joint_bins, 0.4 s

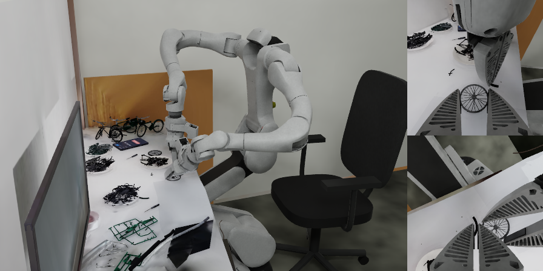R joints 17 -16 -122 -108 21 -28 55, 393 24 27, 0 0 -100, 56 83 0, 7. L joints 80 56 23 -111 -20 22 -57, 421 65 19, 12 -76 -64, -99 -15 0, 60. Camera 884 1682 809, -33 -88 -34, -94 35 0

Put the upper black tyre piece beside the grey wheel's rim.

127 128 127 129 127 128 127 5 128 128 128 128 128 128 128 121
